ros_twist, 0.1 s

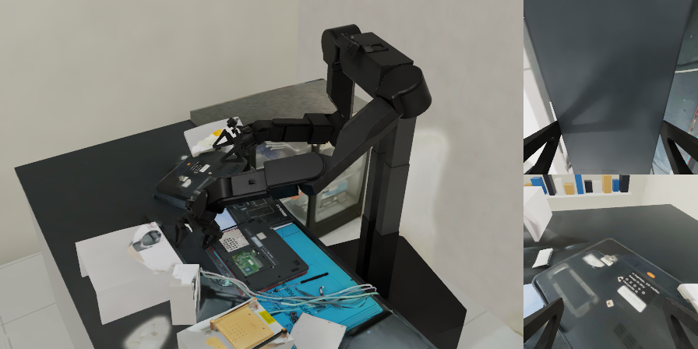R 449 -235 140, 93 -1 -36, 0 -100 2, 99. L 658 152 84, 48 7 -88, -87 -15 -48, 97. Camera 915 1483 1259, -28 -78 -56, -94 34 0

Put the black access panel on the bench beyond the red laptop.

right_twist: {linear: {x: 0.000, y: 0.000, z: 0.000}, angular: {x: 0.00, y: 0.00, z: 0.00}}
right_gripper: {position: 0.099}
left_twist: {linear: {x: 0.008, y: 0.005, z: -0.080}, angular: {x: 0.00, y: 0.00, z: 0.00}}
left_gripper: {position: 0.087}
